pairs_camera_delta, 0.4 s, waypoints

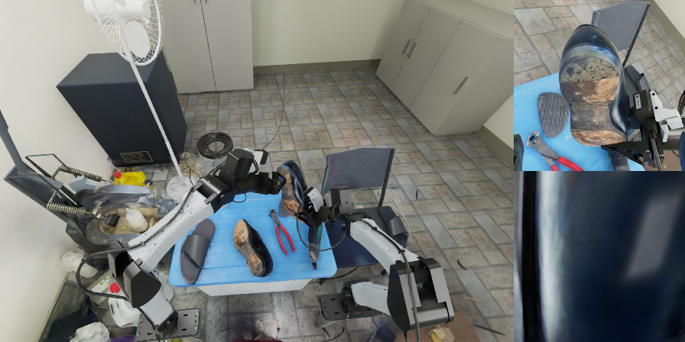R 175 161 857, -65 6 76, 65 -47 60, 44. L 46 28 727, 66 -7 74, 75 5 -66, 98. Camera 1090, -2 -65 -76

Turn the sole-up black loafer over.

R: position x=-13 y=-28 z=-20 rotation rx=+8.5 ry=-4.8 rz=-0.2 grip=-44 | L: position x=+1 y=+0 z=+0 rotation rx=+0.1 ry=+0.2 rz=+0.2
